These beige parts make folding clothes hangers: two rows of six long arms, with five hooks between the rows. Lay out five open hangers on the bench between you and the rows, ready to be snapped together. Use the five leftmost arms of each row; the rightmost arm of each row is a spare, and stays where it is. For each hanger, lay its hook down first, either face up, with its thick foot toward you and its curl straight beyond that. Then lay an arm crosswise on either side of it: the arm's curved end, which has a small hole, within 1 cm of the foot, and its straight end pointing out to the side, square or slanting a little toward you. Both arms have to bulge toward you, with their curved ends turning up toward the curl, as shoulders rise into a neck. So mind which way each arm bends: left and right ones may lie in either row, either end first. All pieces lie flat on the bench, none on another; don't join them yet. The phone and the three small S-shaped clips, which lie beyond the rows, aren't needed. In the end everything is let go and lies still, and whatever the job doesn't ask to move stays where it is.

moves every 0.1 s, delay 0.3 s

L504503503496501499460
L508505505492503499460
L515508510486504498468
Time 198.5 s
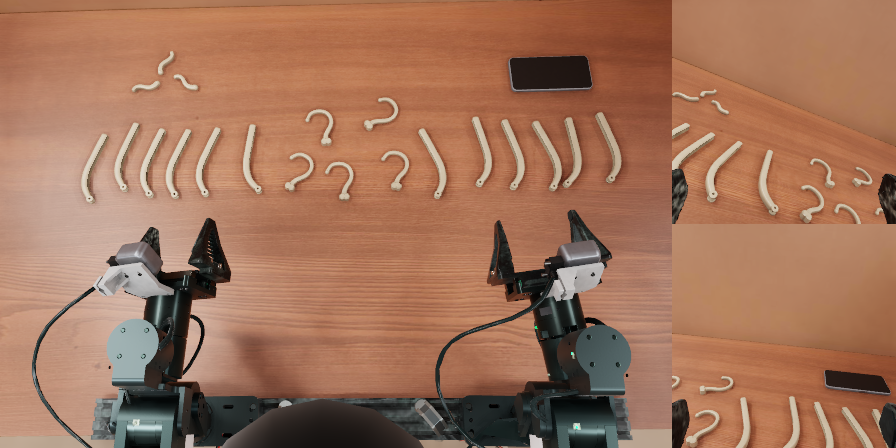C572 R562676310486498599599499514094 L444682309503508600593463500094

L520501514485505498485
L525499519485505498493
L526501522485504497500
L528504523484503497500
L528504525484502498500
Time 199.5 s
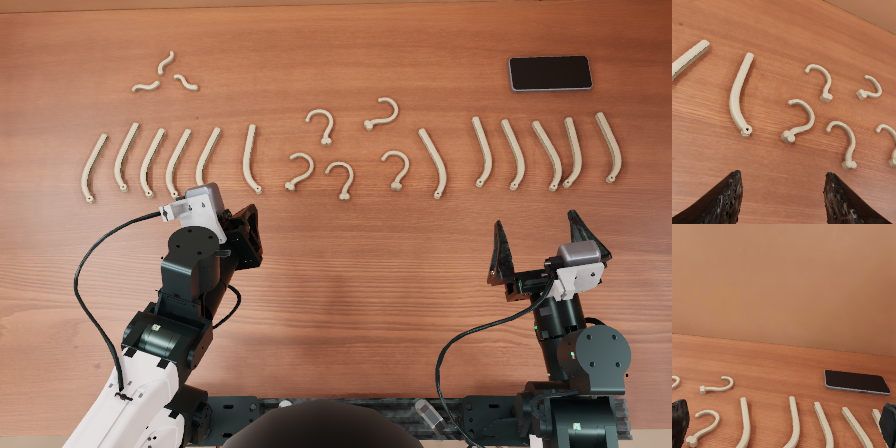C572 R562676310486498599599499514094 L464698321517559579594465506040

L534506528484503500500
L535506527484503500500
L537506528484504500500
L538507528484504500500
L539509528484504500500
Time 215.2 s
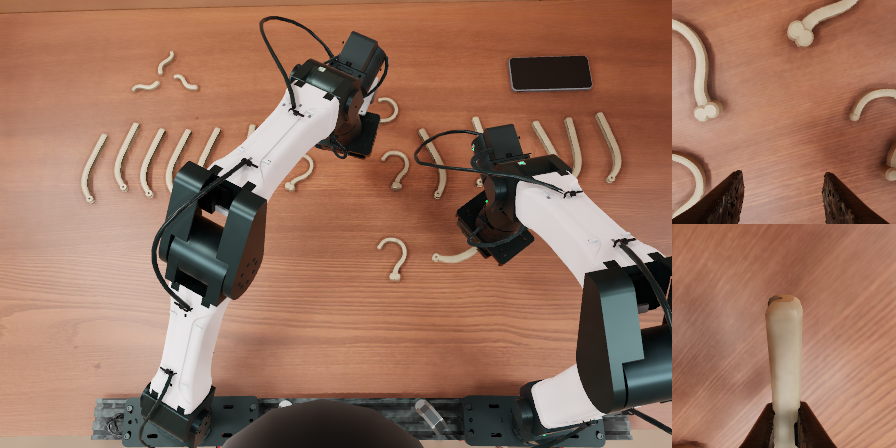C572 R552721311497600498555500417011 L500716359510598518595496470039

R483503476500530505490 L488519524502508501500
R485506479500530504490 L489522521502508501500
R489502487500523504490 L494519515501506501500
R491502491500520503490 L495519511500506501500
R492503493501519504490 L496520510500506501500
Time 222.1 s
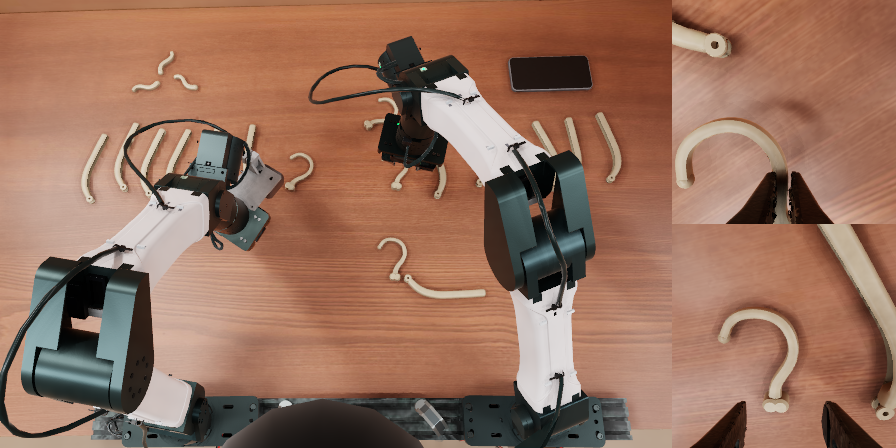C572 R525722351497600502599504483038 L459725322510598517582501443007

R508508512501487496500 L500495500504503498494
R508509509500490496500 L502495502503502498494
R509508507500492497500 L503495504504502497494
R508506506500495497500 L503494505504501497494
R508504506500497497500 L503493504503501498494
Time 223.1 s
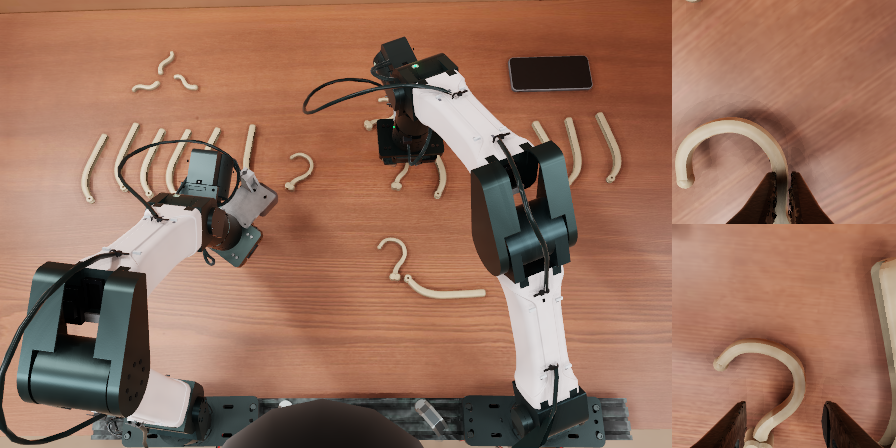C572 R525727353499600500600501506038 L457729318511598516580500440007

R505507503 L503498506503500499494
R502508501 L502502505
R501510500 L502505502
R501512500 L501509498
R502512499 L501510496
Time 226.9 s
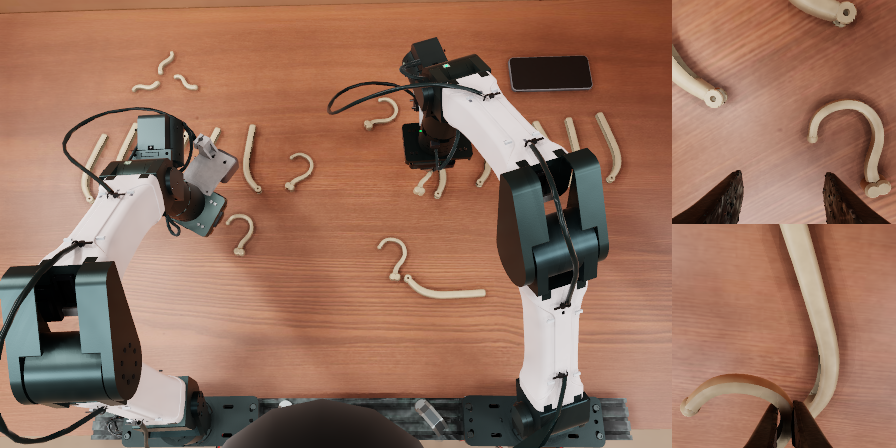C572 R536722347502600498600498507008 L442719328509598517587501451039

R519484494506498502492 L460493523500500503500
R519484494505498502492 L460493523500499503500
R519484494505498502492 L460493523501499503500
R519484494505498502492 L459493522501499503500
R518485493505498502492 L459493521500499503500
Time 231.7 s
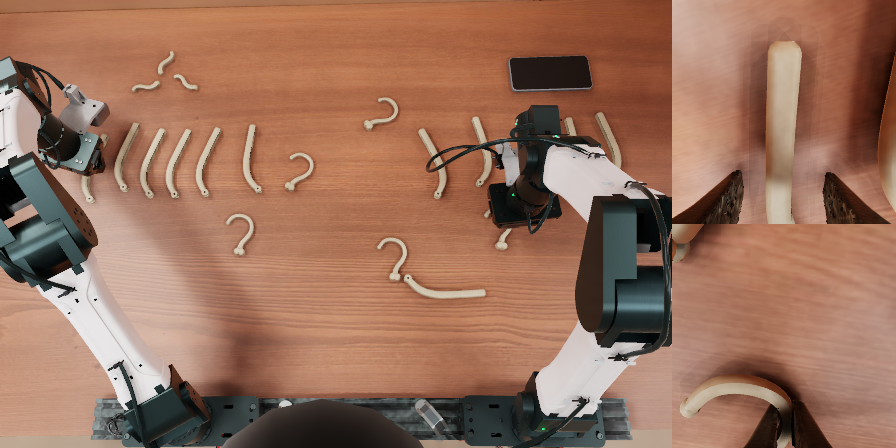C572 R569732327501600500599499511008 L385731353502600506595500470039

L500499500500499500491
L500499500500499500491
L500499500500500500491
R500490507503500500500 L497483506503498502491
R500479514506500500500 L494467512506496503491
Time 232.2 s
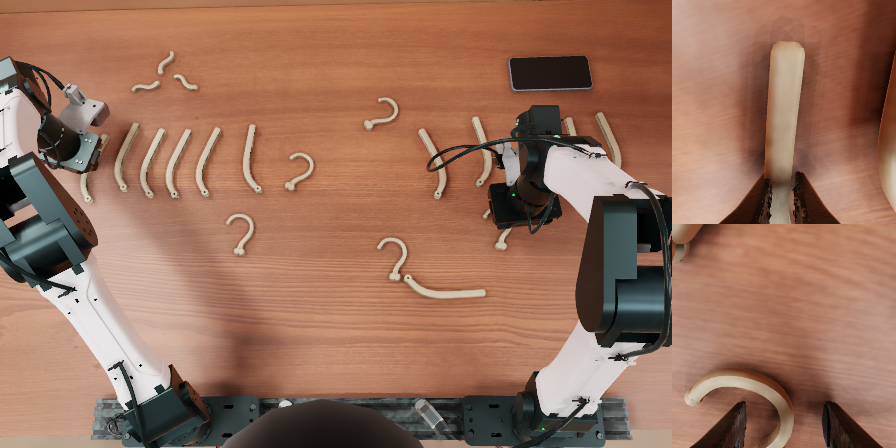C572 R569732327501600500599499510038 L385731353502600506595500470011

R500471514507499500500 L494460511506489503491
R499464515509497500500 L494453512506483503491
R496459519511496500500 L499454506505477502490
R492458522511496500500 L503453503505474502490
R485465528511496501500 L511457496505472502490
R479471531510495501500 L518462488504471501490
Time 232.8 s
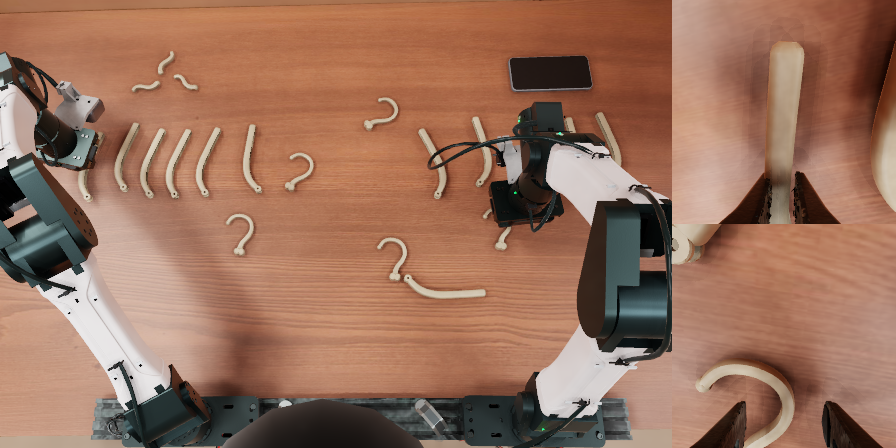C572 R569727328500600502599499512038 L385727352502600504598499481011

R472477534509495501500 L526472481502471500490
R470483535507496501500 L529479480502471501490
R470492532504497501500 L530483479502470501490
R470496531503498501500 L529483479502470501490
R470495531504498502500 L528482480503470502490
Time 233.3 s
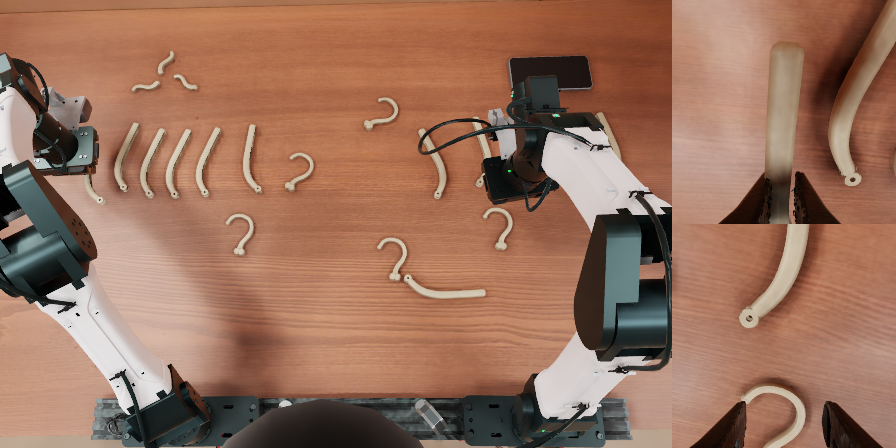C572 R563720338499599512598498518038 L390721345502600502599498511011

R470493533506498502500 L527482480503470502490
R470491534506498502500 L527483480503470503490
R469491535506498502500 L527484481503469503490
R468491535506497502500 L527485481504469503490
R468491533506497502500 L526486481504469503490
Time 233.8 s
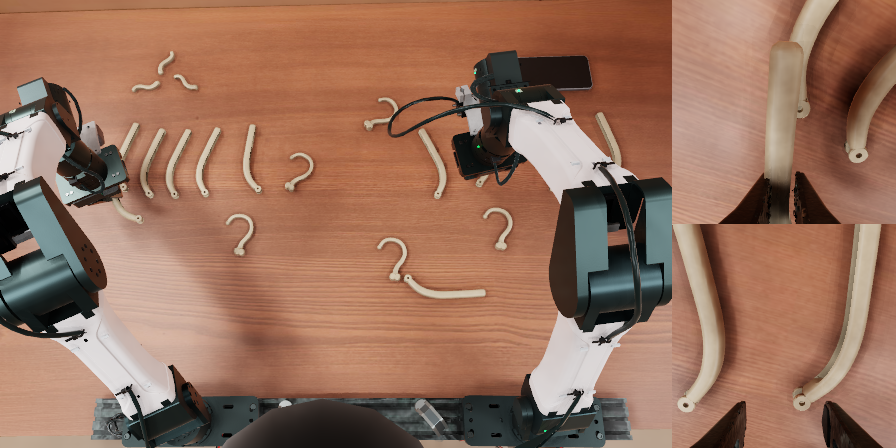C572 R552721350497599516597499524038 L404721333502600499588499547011

R469491532506497502500 L526487480504469503490
R469491532506498502500 L526487480504469503490
R468491532505498502500 L526488480504469503490
R468492532505498502500 L526489480504469504490
R468493531505497502500 L525490480504469504490
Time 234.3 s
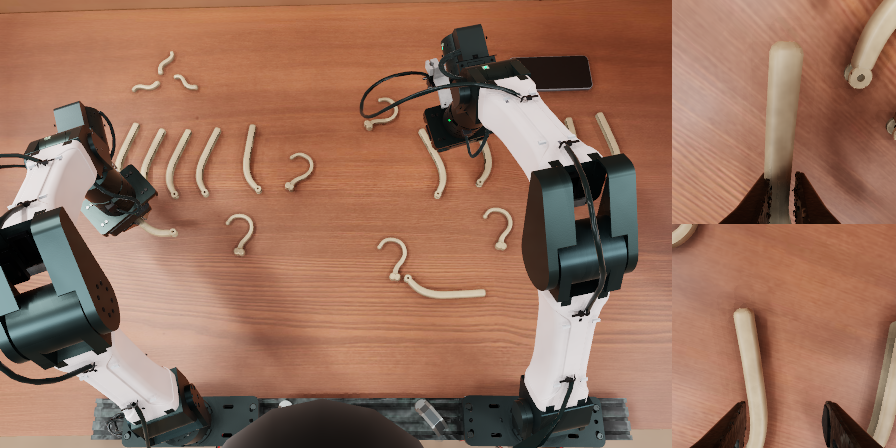C572 R541720364494597523596499530038 L416721322501600498567501574011

R469493530505497502500 L524492480504469504490
R471496528505497503500 L522495482504469504490
R472498526506497503500 L521498484505469504490
R475503521505496502500 L517502486504468504490
R477506517504496502500 L515504488504468504490
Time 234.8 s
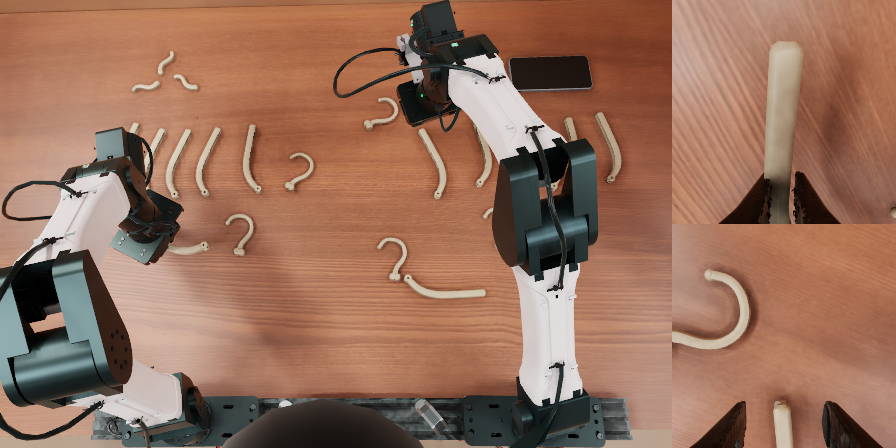C572 R530721376491596528594499534038 L428722311498600498539503592011

R482502512503497502500 L508500494504476503490
R485502509504497502500 L506500496504479503490
R487502509504497502500 L504501499505480503490
R488501506503497501500 L503499500504485503490
R490505501501497500500 L502498500503489503490
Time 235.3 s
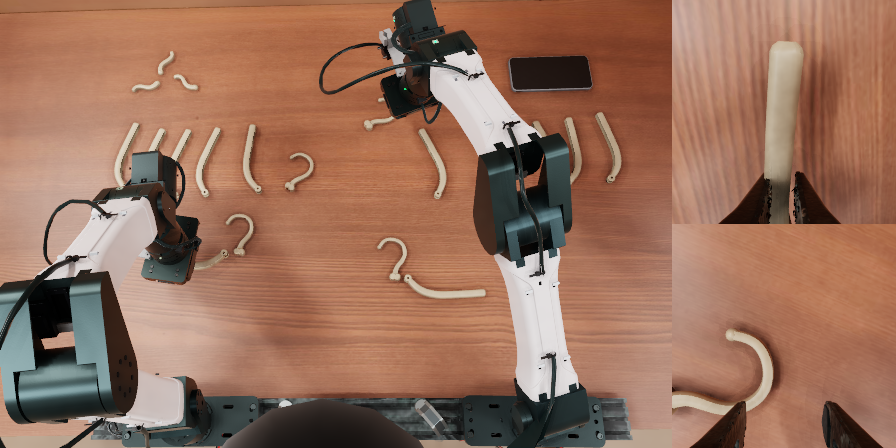C572 R525725381489595529593500537038 L434725305496600497511504599011

R490504501501497500500 L501498502503492503490
R491501501 L501497502503494502490
R492501500 L500496502502496502490
R492501500 L500496502502498502490
R492500500 L500496502502498502490
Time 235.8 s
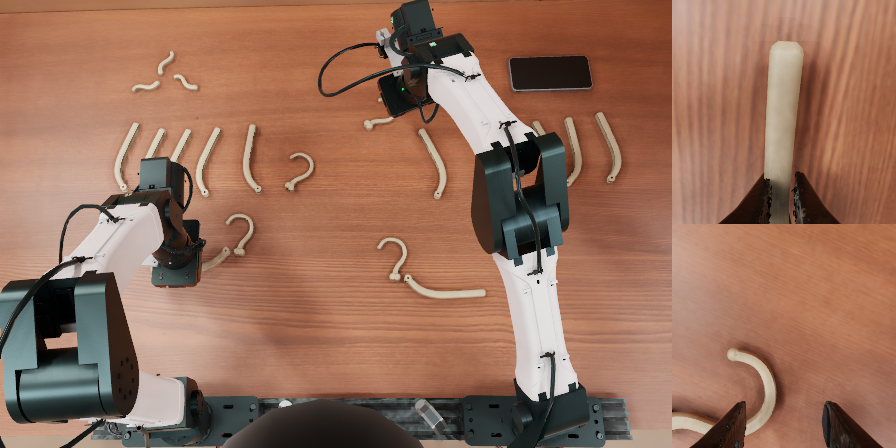C572 R524727383487594531592500538038 L435727304495600497495502600011

R492499500 L500496502502499502490
R493499501 L500496502502499502490
R496502501 L500499502
R499504503 L500502502
R500504502 L500505502
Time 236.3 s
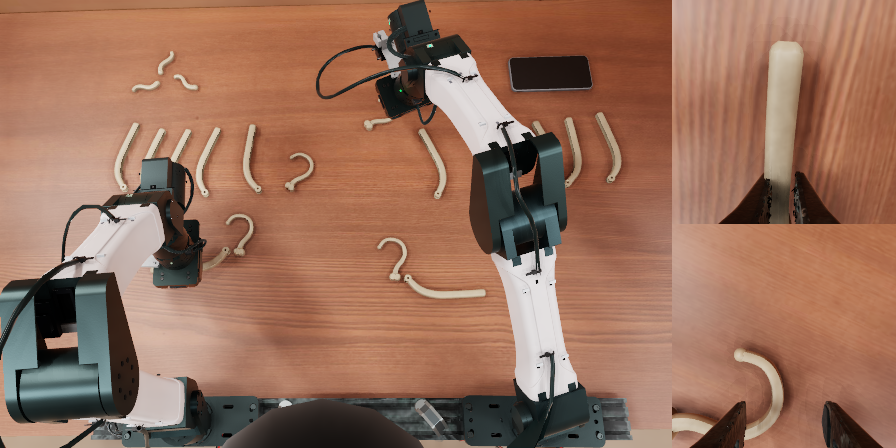C572 R522728382487594531592500540038 L435727304494600497494502600011

R501507500 L501506500
R502510498 L501508499
R502511496 L501507498
R503511495 L501506498
R503510495 L502506498
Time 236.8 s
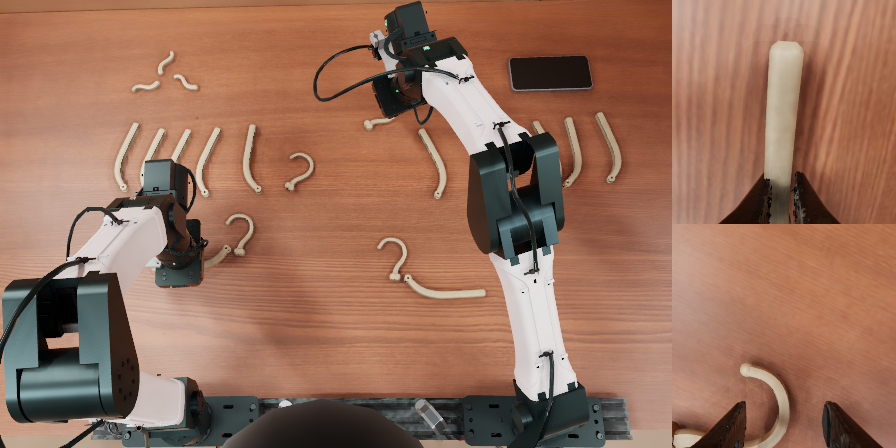C572 R521728384486593533592499540038 L435729305493600501493499600011

R503508495 L502506497
R503507495 L501505497
R503507495 L500504497
R502506496 L500504498
R502504497 L500504498
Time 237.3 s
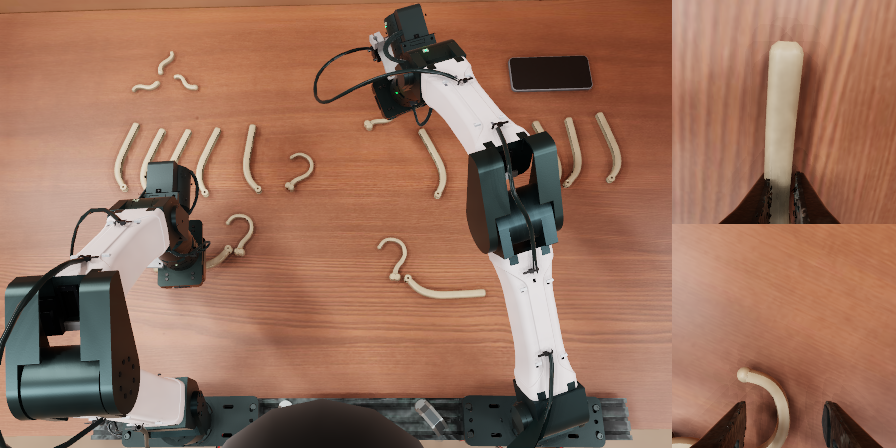C572 R521730384486593533592499540038 L435730305493600501493499600011

R502503498 L500503499
R502502499
hold
hold
hold
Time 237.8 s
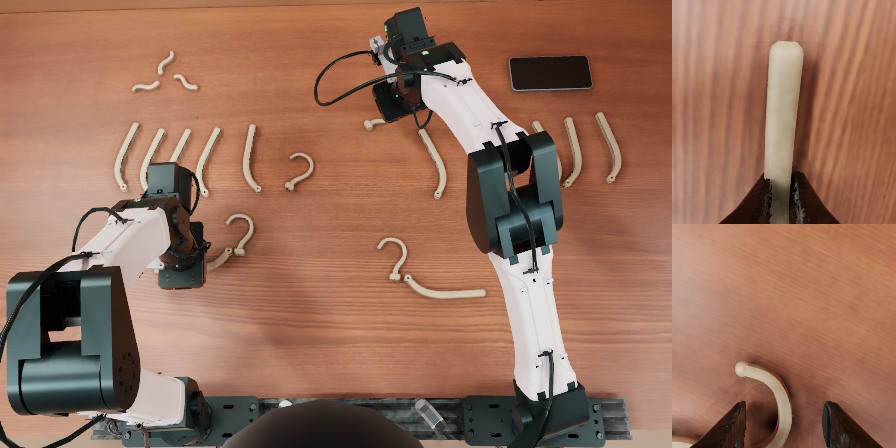C572 R521731383487594531592500540038 L435731305493600499493500600011

R500499500500500500461 L500500500500500500530
R500500500500500500461 L500500500500500500530
R500499500500500500485 L500500500500500500520
R500500500500500500494
R500499500500500500494
R500499500500500500494
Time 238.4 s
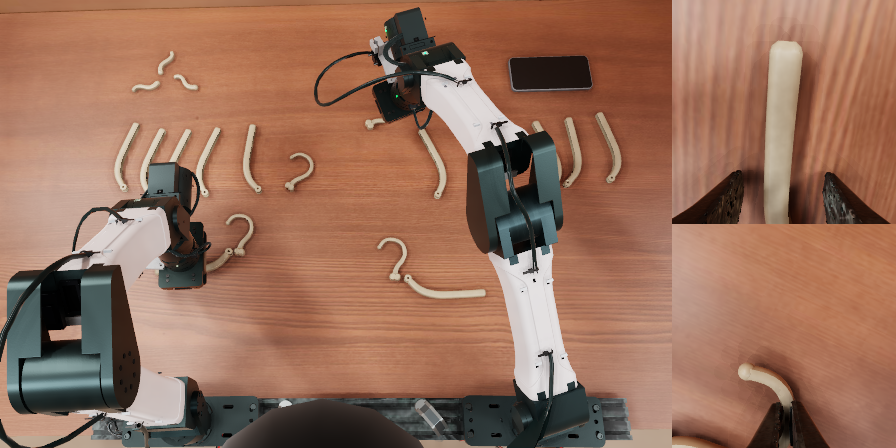C572 R521731383487594531592500540007 L435731305493600499493500600039

R499485505503500501494 L500493505502502500500
R497471509505499502494 L499486510504503500500
R496463511507499502494 L499483514505504500500
R496457511507496501494 L499475515505509500500
R497454509506494500494 L499469515505515500500
R500449504506492500494 L500466517505520500500
R503448500506491500494 L500467519505523499500
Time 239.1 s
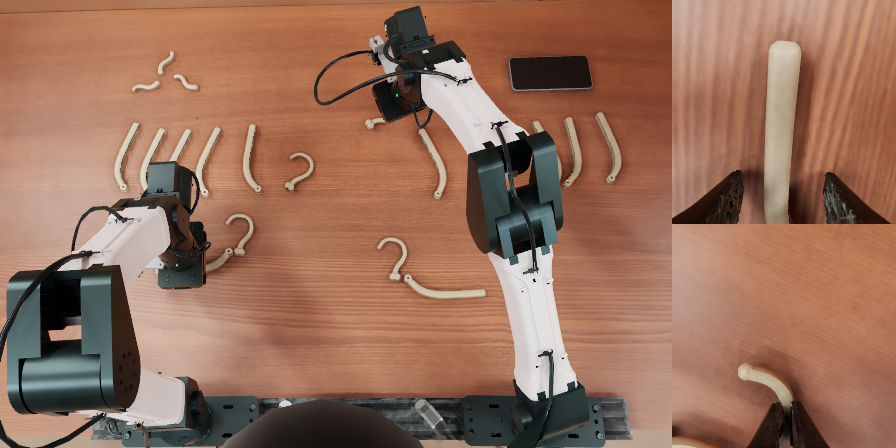C572 R521730383487594531591500541007 L435729305493600498495501600039

R508453489505490500494 L500473524504525499500
R513455483505490500494 L500478527504526499500
R519464475504490500494 L501483530503526498500
R522473473504490500494 L502490528500527498500
R523479469503489500494 L503494527499527498500
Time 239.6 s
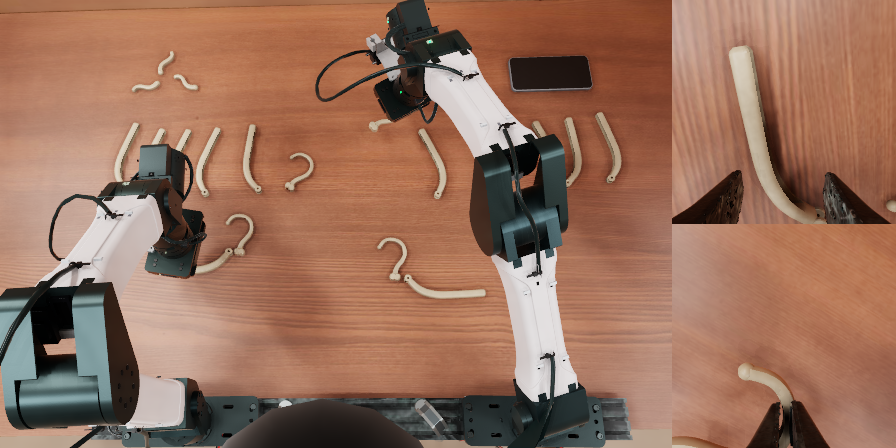C572 R523723377486596526586499552007 L435720310493600502520500598039

R522481469503489500494 L503495528499527498500
R521479470504489500494 L503495529499527498500
R520478472505489501494 L503495529500527497500
R520479472505489501494 L504494529500527497500
R520480472505489501494 L504493529500527497500
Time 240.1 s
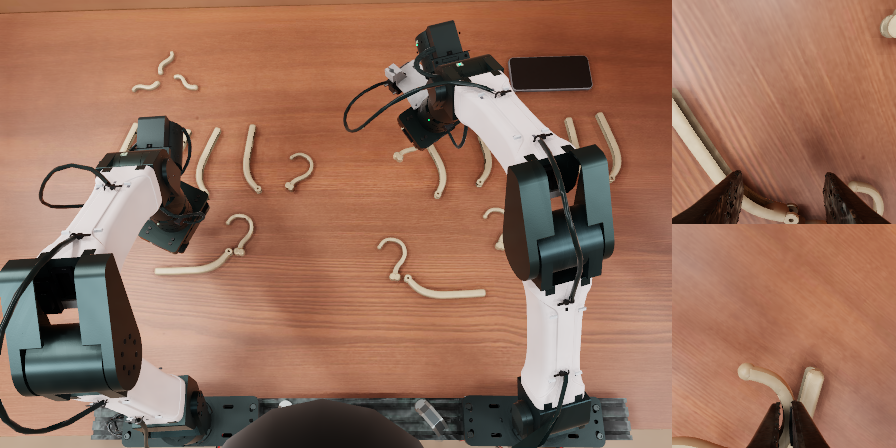C572 R533723362485597521579499562007 L434720320494600500548503588039

R520482471504489501494 L504493529501527497500
R519483472504489501494 L504494529501527497500
R519484472505489502494 L504494529501527497500
R519484472505489502494 L504494529501527498500
R519485471505488502494 L504494529501527498500
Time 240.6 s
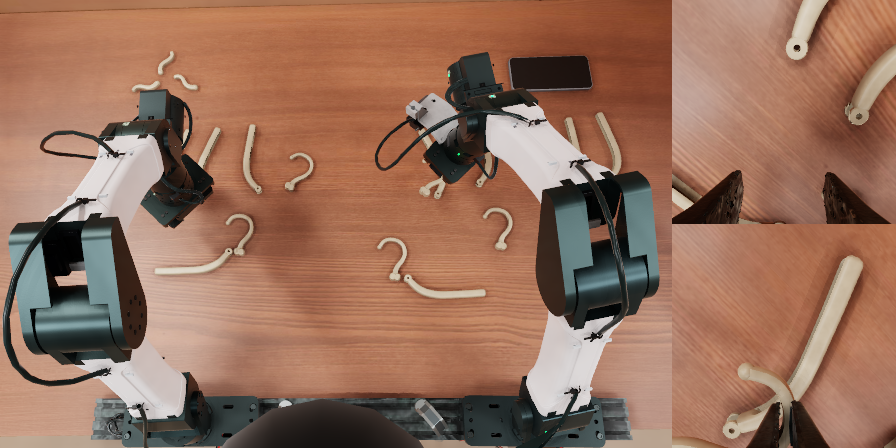C572 R541722349483597517571500570007 L434720329495600500570504571039

R519485472506488502494 L504494529501527497500
R519487472506488502494 L504494529501527497500
R519488472506488503494 L504494529501528497500
R518489472505488503494 L504494529501528497500
R518489471506488503494 L504494529501527497500
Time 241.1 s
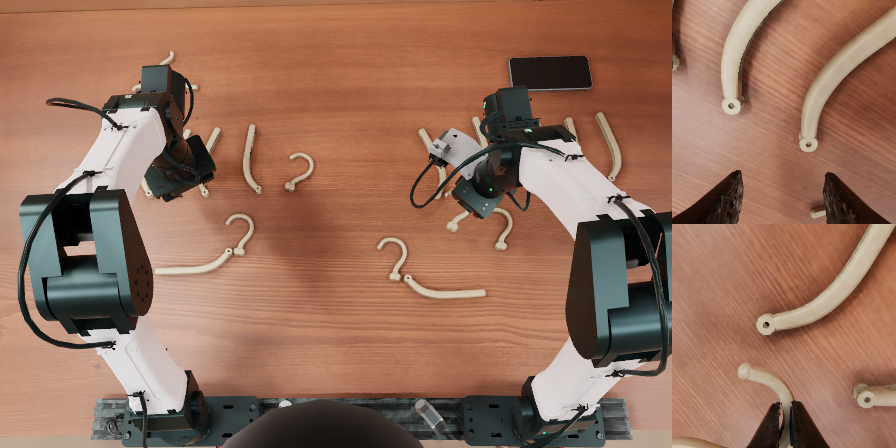C572 R550722332480597514561501580007 L434720339496600500590504544039

R517490471506488503494 L505495529501527497500
R517492471506488503494 L505496528501527497500
R516495473505488502494 L505499527502527497500
R515499473505488502494 L505502525502527497500
R512502476505488503494 L505505520501528497500
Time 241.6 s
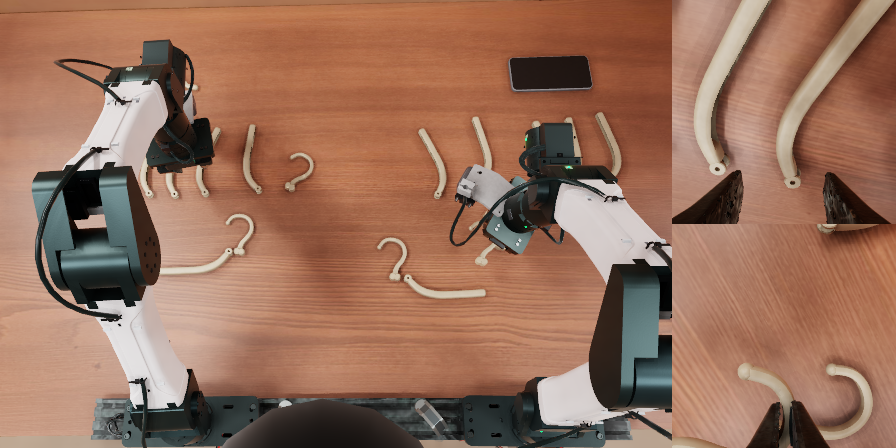C572 R559722319475596513551501586007 L434720349496600499599504515039

R510504479504488503494 L505507516500527497500
R505501488504490503494 L505504511500521497500
R502501493505491502494 L505504509500518497500
R502502494505492503494 L505505508500517497500
R501501496504495502494 L505503508501514497500
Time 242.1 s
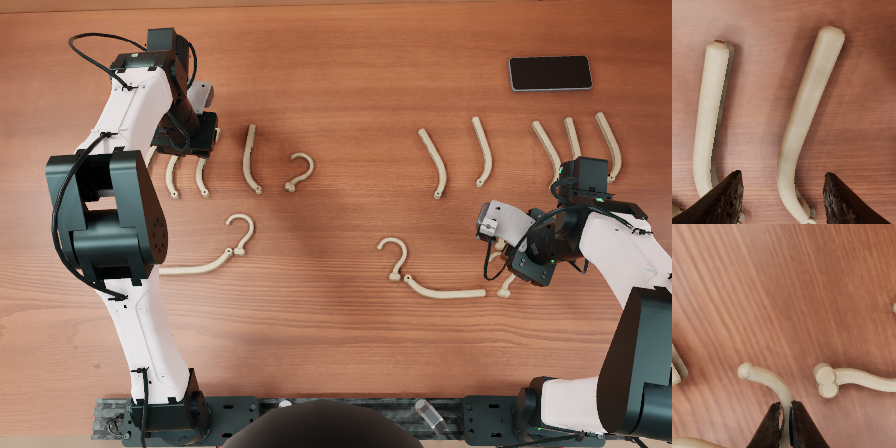C572 R565726309471595510540503592007 L434724355497600499599503485039

R501500498504496502494 L505503506501511497500
R500500500503497502494 L505502504501509496500
R500499500502498502494 L505501504501506496500
L505501504501504497500
L505501503500503497500
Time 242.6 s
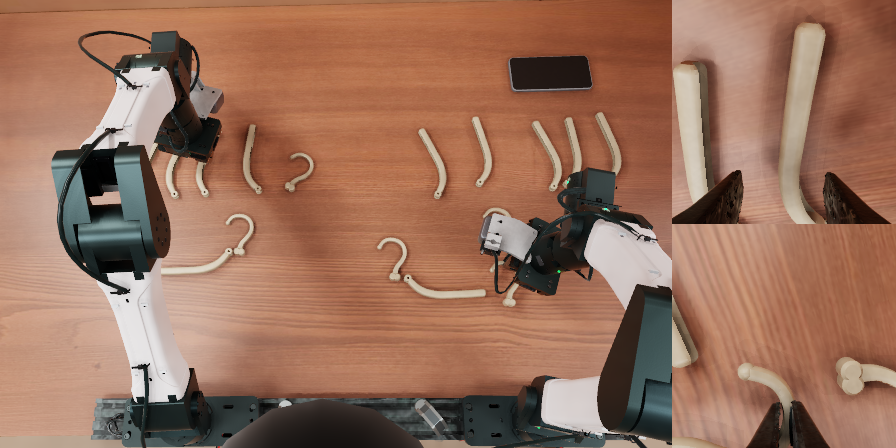C572 R566727307469595510533501594007 L435726355497600497596502472039

R499498501 L504500503500502497500
R499498501 L504500504501502497500
L505499504501502497500
R500502501 L504501504501502497500
R500505501 L503504504
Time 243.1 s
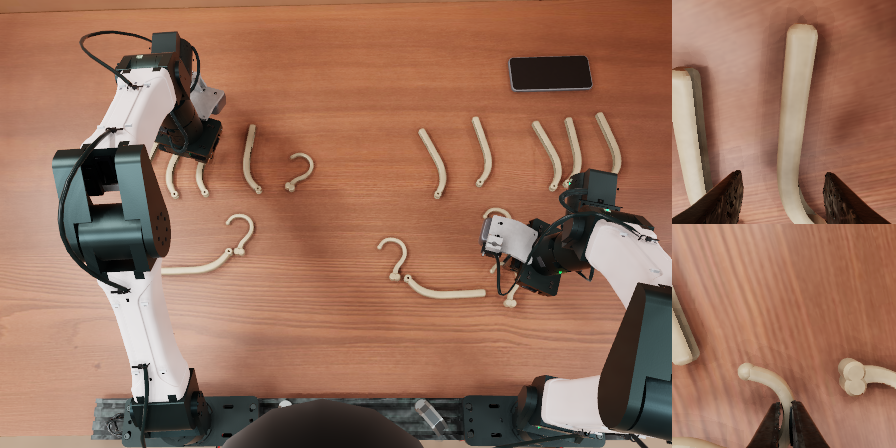C572 R565727307468594510532501595007 L435727355497600497595502470039

R500507500 L502506503
R500509498 L501507503
R500510497 L500508501
R500508498 L500508499
R499506498 L500508498
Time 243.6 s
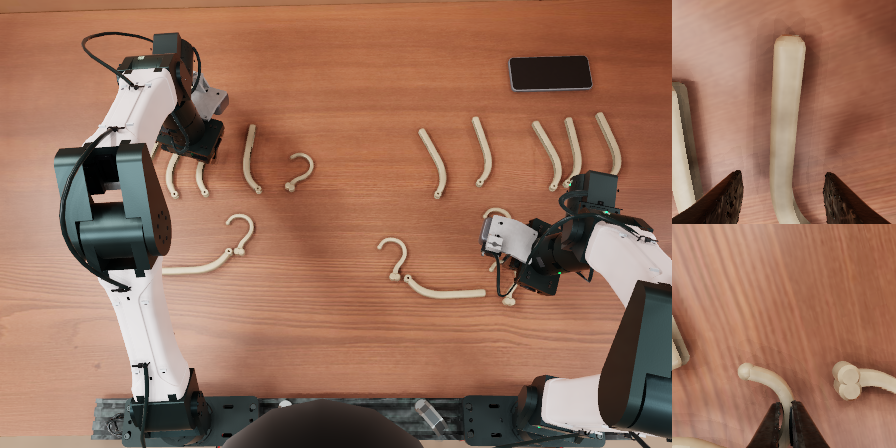C572 R565729307468594512532499595007 L436728357499600498595500468039

R499504499 L500506497
R499502498 L500505496
R500502498 L500504496
R499501499 L500504496
L500504496
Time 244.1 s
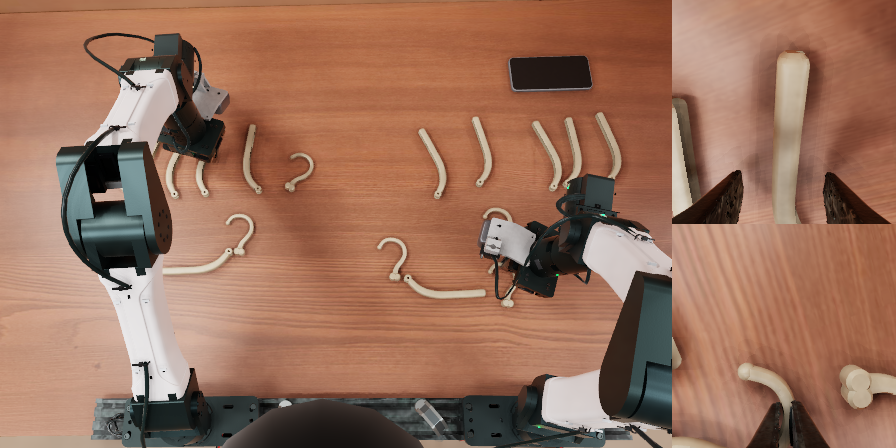C572 R565731307467594512532500595007 L436730357499600499595500468039

L500504496
L500503496
L500502497
L500502498
hold
hold
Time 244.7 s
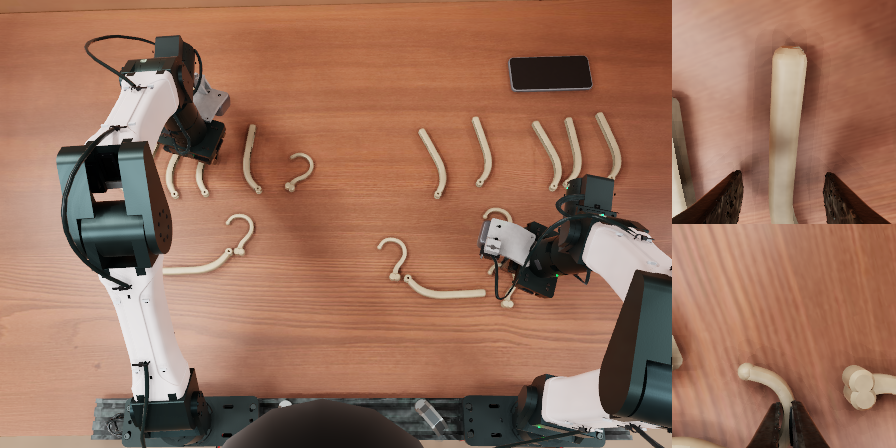C572 R565731307467594511532500595007 L436730357500600498595499468039

hold
R501500500500501499522 L499499500500500500461
R501500500500501499522 L499499500500500500461
R501500500500501500515 L500499500500500500487
L500500500500500501490
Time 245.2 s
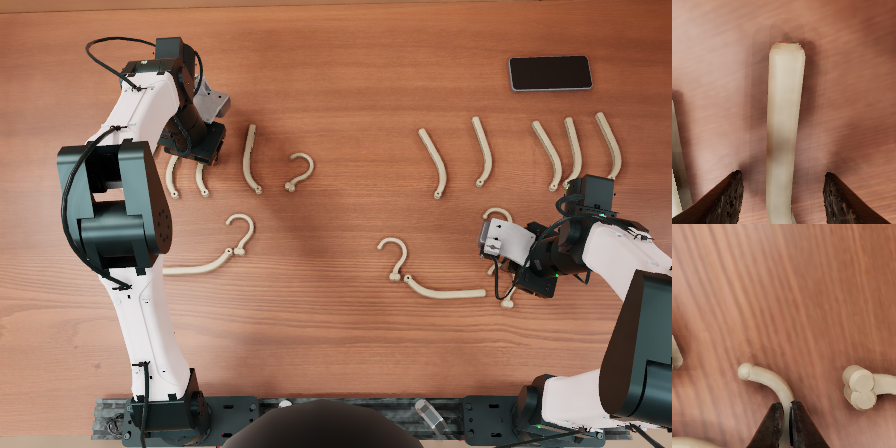C572 R565731307467594511532500595012 L436731356500600497595499468014

L500500500500500501490
L499499500500500500490
R502492506503501499500 L499485507504499501490
R503483512505502498500 L498471514507499501490
R503475513503505497500 L499464513507497501490
R504470513502507496500 L500457514508495501490
R506469518501510495500 L505454512508493500490
R509471520500512495500 L511451512509492500490
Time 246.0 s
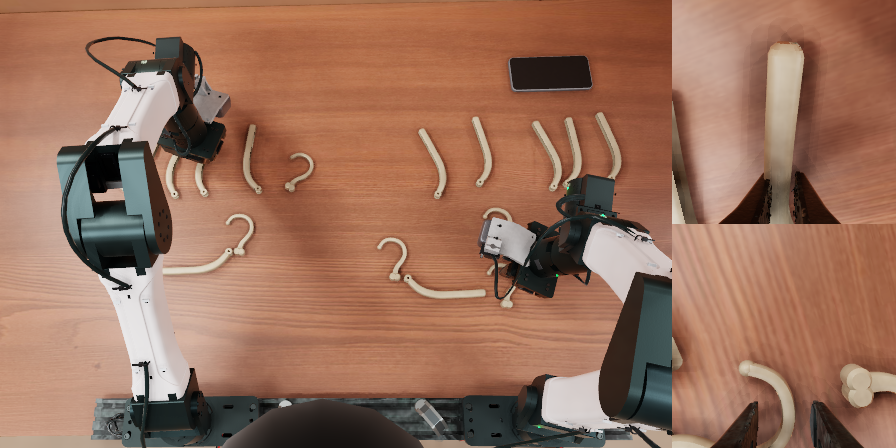C572 R565729307468594512535501594027 L436730356500600497595499468011

R512476527499513494512 L521455510509491500490
R515481531498513494512 L530461507508491500490
R517488535497513494506 L537468502507490500490
R518494533495513494500 L539474498505490499490
R518496534496514494500 L539478494504489499490
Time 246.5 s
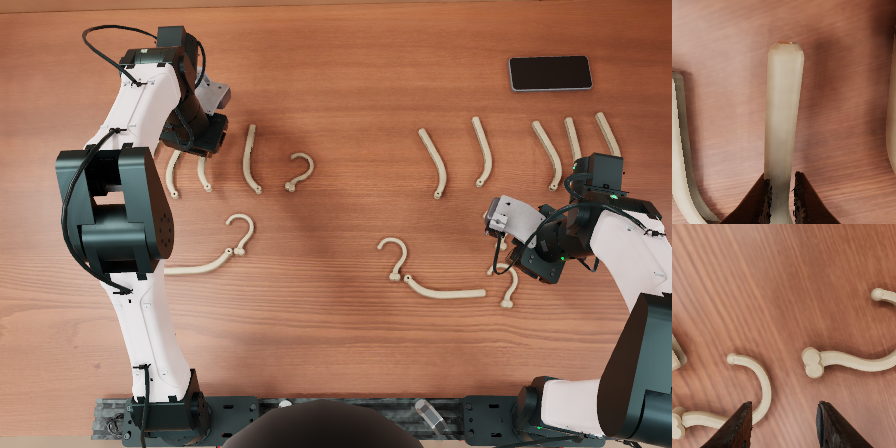C572 R568720313473595513547502588038 L441723356500600498597499474011

R519495535496514494500 L538482492503488499490
R519495535496514494500 L539483492503488499490
R520495536497514494500 L539482492503488499490
R520496536497514494500 L540482495504488499490
R520495535497514494500 L539482496505488499490
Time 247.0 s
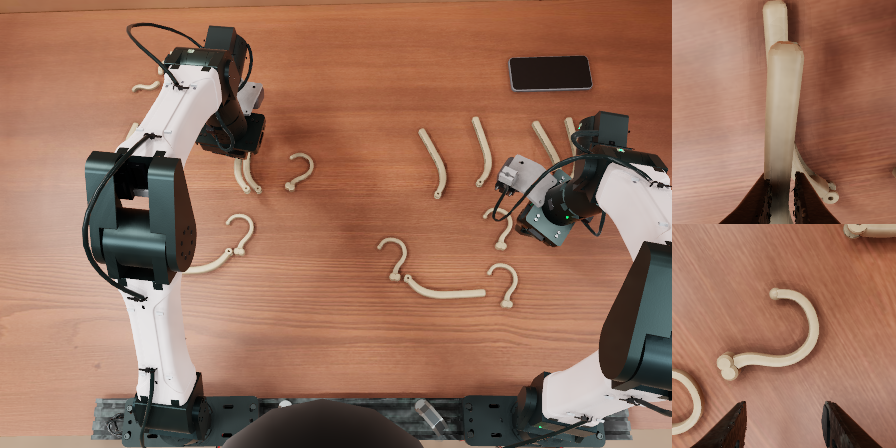C572 R573720326479597509561506579038 L458721353500600497598499482011

R520496535498514493500 L540482497505488499490
R521496535498514493500 L540483498504488499490
R521496535498514493500 L540484500504488499490
R521496535498514493500 L541485503505488498490
R521497534498514493500 L541489503504488498490
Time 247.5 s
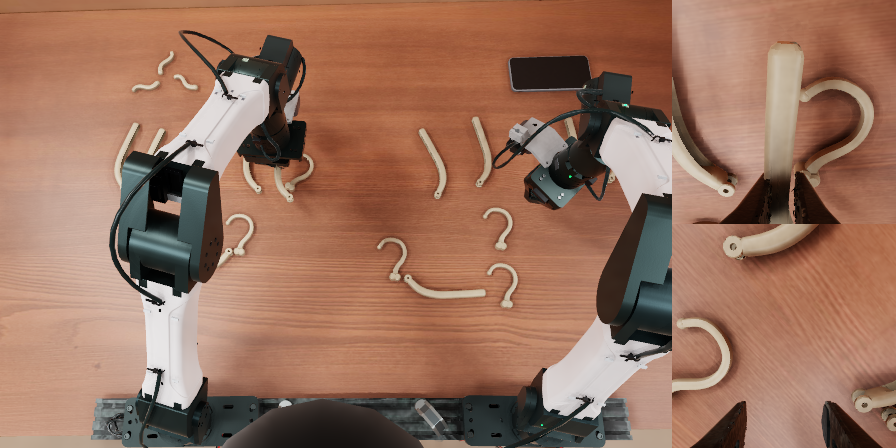C572 R579720339485599507573506568038 L475722349500600496600499491011

R521498533498514493500 L540494500503488499490
R520501531498514493500 L537499499502488499490
R519503529499515493500 L535501498501488499490
R518507524498515493500 L529504499501488499490
R516510519497514493500 L525506499501488500490
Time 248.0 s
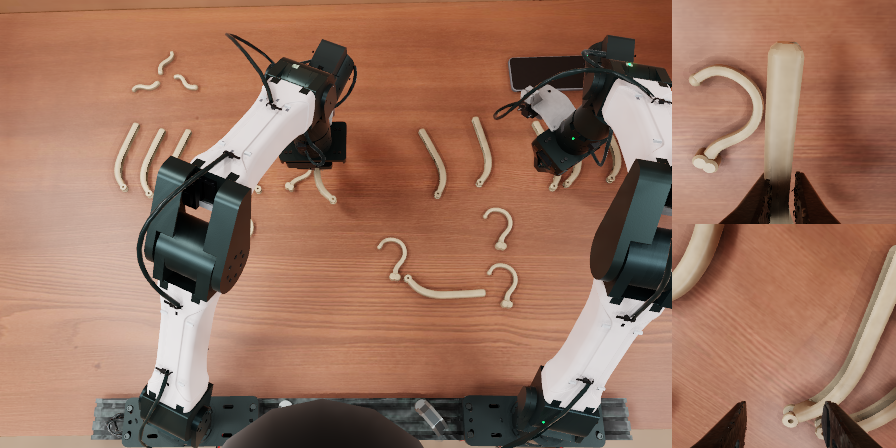C572 R584720352491599505584505554038 L491720347502600500600498500011

R512507513498510494500 L517503501501490500490
R510507509498509494500 L513503502501491500490
R509507507499509494500 L511504503501492500490
R509507506499508495500 L509504503502493500490
R507507503498506496500 L507503503502495499490
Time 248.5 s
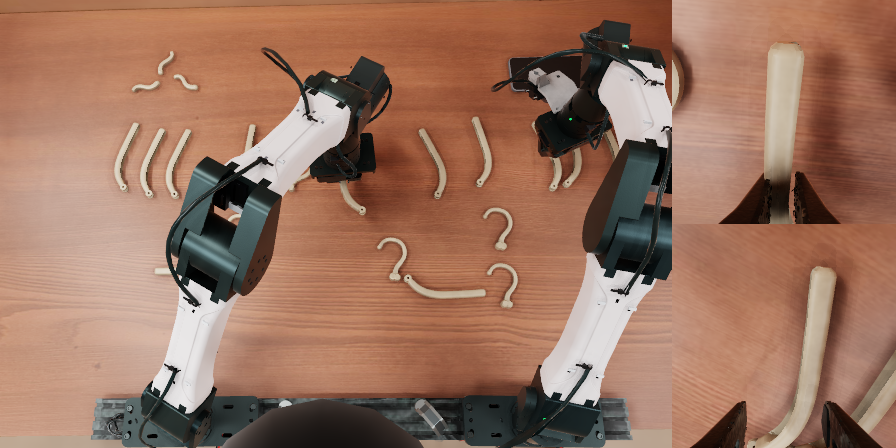C572 R587725358495600503591503542038 L499724344501600497600499509011

R506504504499503496500 L505500504502496499490
R506500505500501496500 L503499502
R505497506501500496500 L502499501
R505497506501500497500 L502499501
R504497506501500497500 L502499501
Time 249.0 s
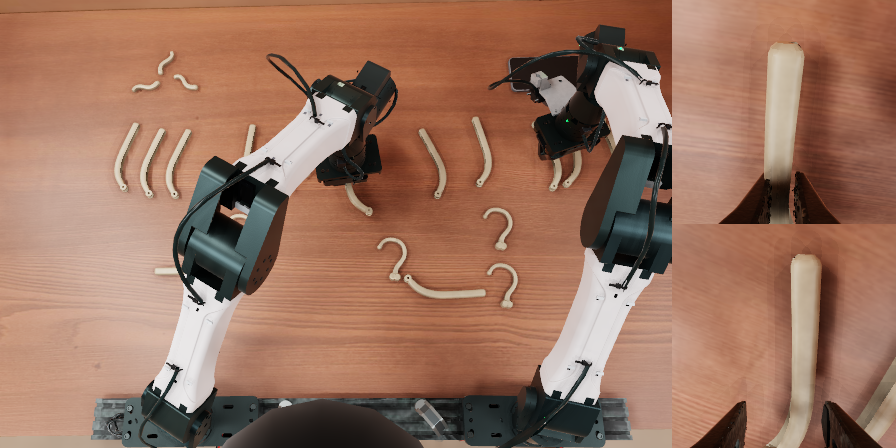C572 R589728357498600500594502534038 L500726344501600498599499515011

R504497506501500497500 L502499501
R504502504 L503503501
R502506502 L503506501
R501509500 L503508500
R500510501 L502509499
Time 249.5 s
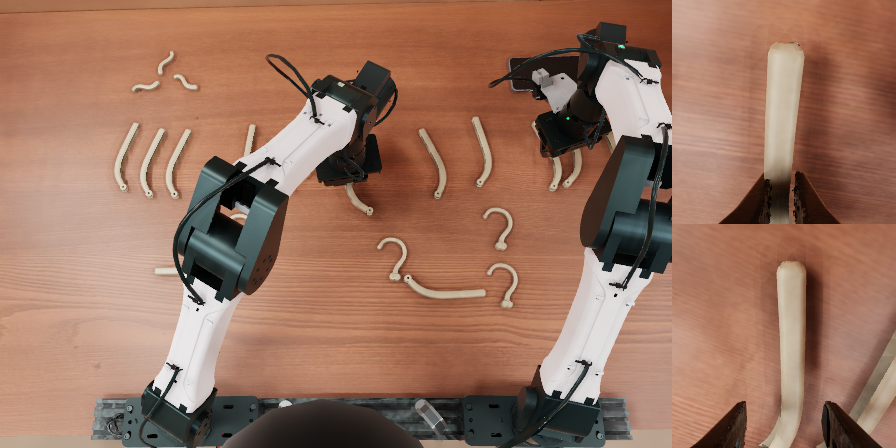C572 R590727359500600501594500534038 L501727344502600498599499516011

R499511500 L501511498
R499510498 L501509497
R499509496 L500508496
R498509495 L501506497
R498508495 L500505497
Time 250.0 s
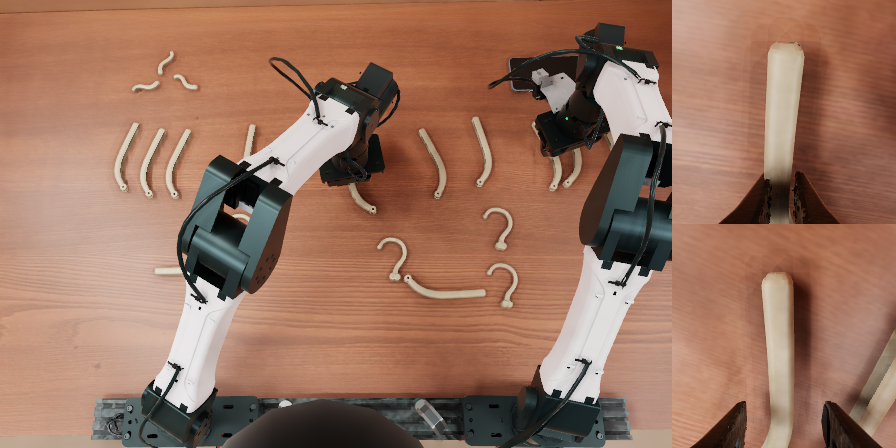C572 R590730360501600502594499534038 L502729345502600499599498517011

R498508494 L500505497
R498508494 L500503498
R498508494 L500503498
R498507495 L500503498
R499504497 L499503498
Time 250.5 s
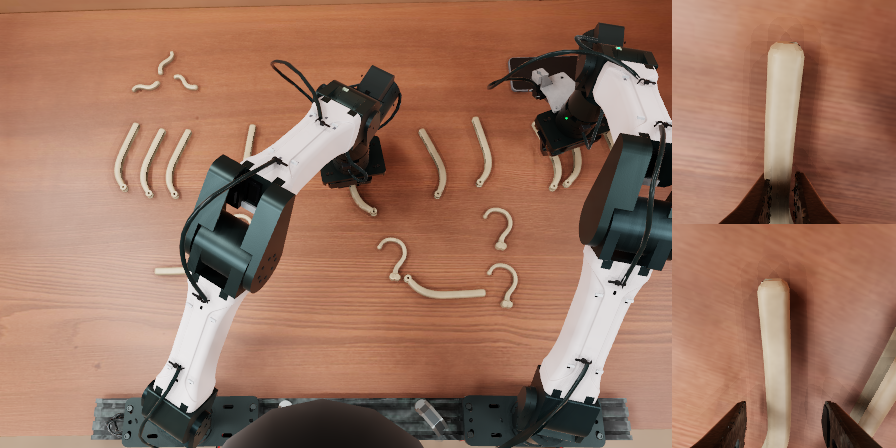C572 R590730360501600502594499534038 L502730345502600499599498517011

R500502499 L499502498
L499501499
hold
hold
hold
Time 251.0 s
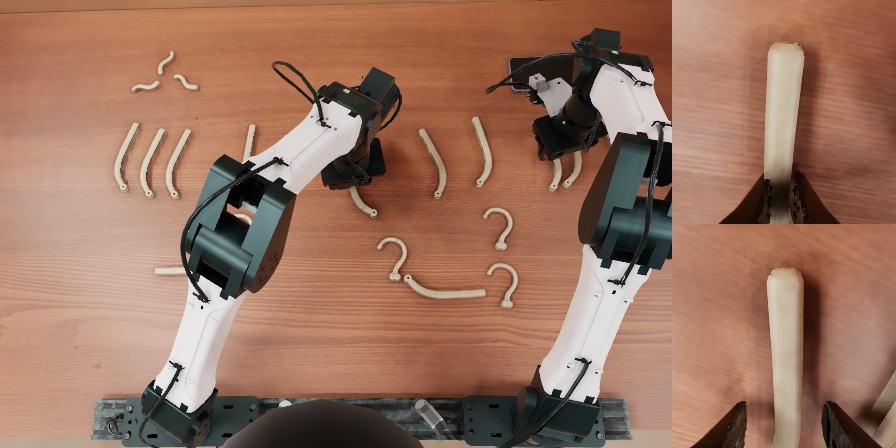C572 R590732359501600500594499534038 L502730344502600498599499517011

R500500500500500500462 L500500500500500501530
R500500500500500500462 L500500500500500500530
R500500500500500500486 L500500500500500500520
R500500500500500500490
R500500500500500500490
R500500500500500500490
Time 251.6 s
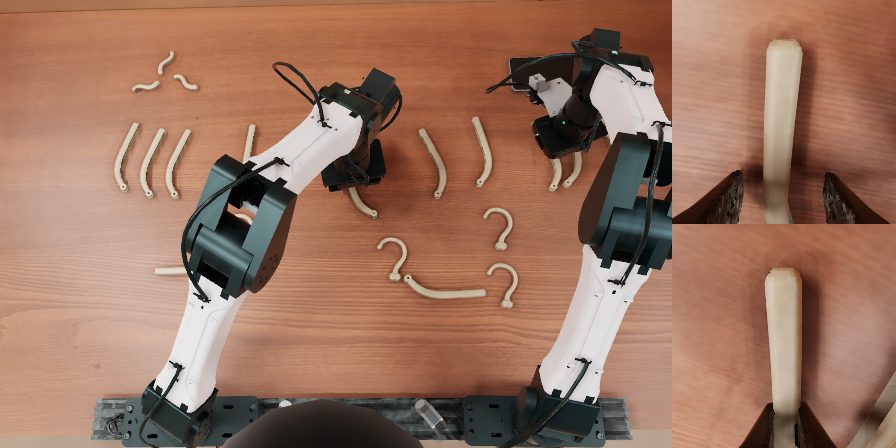C572 R590732359501600500594499534011 L502731344502600498599499516039

R501485506503502499490 L503484506504500499500
R502470513507504499490 L507469512507501497500
R502463511507510499490 L507462512509501497500
R502456511507516499490 L507456513511501498500
R502454504507521500490 L509452512512502499500
R501452500508525499490 L511449513514502499500
R501456488508527499490 L516454514515502499500
R500465474505528500490 L518461512514501499500
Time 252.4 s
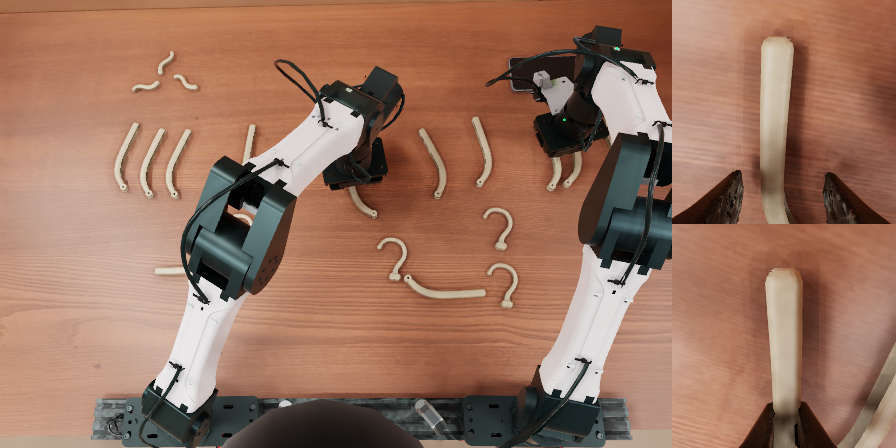C572 R590729358501600499598500522011 L503727344501600500599500515039

R499476465503528501490 L520469511513501500500
R500482464504529500490 L521473511512500500500
R501482476504521500490 L515475512510500500500
R503482476505522500490 L515482511509500500500
R505484473505524500490 L516489510509500501500
